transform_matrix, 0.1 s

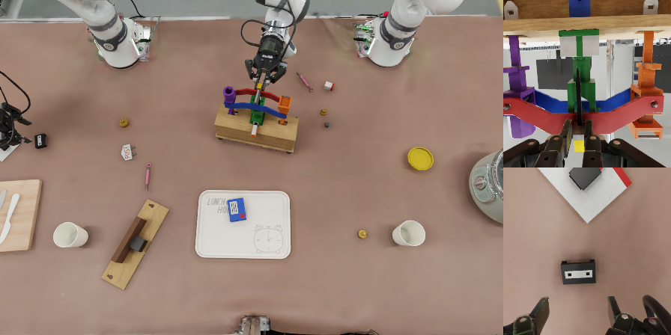R 381 -776 78, -7 25 -97, -96 -27 0, 63. L 302 25 224, 97 -23 1, 23 97 0, 14. Camera 852 20 1050, -33 -2 -94, -1 100 -2
right matrix: 0.256 -0.964 -0.072 0.381 -0.931 -0.266 0.250 -0.776 -0.260 0.003 -0.966 0.078; gripper: 0.063
left matrix: 0.012 0.230 0.973 0.302 -0.003 0.973 -0.230 0.025 -1.000 0.000 0.013 0.224; gripper: 0.014

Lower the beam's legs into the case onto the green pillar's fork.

right matrix: 0.256 -0.964 -0.073 0.381 -0.931 -0.267 0.250 -0.776 -0.261 0.003 -0.965 0.078; gripper: 0.064
left matrix: 0.013 0.230 0.973 0.302 -0.003 0.973 -0.230 0.025 -1.000 0.000 0.013 0.224; gripper: 0.000
